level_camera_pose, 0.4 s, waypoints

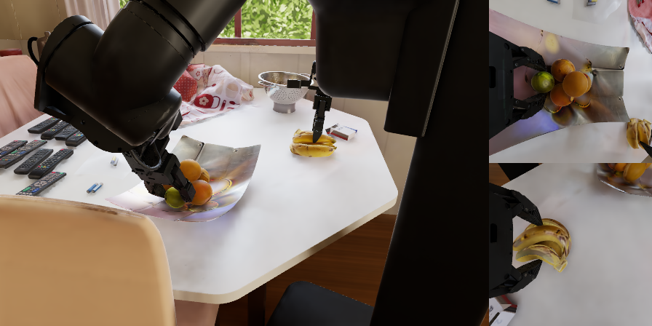R 238 518 1089, -14 95 -27, 16 29 94, 85. L -172 506 739, 14 90 41, 95 0 -31, 55. Camera 547, 0 48 88, 100 0 0
R560629522486595473516529594085 L457626435514590541595500469055

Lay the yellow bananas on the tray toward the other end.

R559629522485595473516529594079 L457626435514590542595500469014
